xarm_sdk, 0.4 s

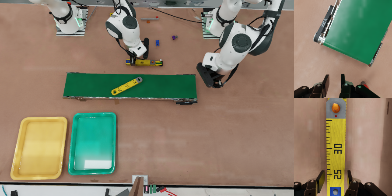R 278 -62 27, 0 0 -100, 100 0 0, 47. L 479 358 163, 0 0 -100, -91 -41 0, 27. Camera 865 19 1036, -32 1 -95, -1 100 1
right.set_servo_cartesian([278.2, -62.0, 27.3, 179.8, -0.2, 89.9])
right.set_gripper_position(448)
left.set_servo_cartesian([479.1, 358.2, 162.8, -179.9, -0.1, -65.6])
left.set_gripper_position(256)

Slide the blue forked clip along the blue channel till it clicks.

right.set_servo_cartesian([275.0, -60.2, 64.1, 180.1, -0.3, 88.5])
left.set_servo_cartesian([478.9, 358.3, 162.9, -179.9, -0.1, -65.6])
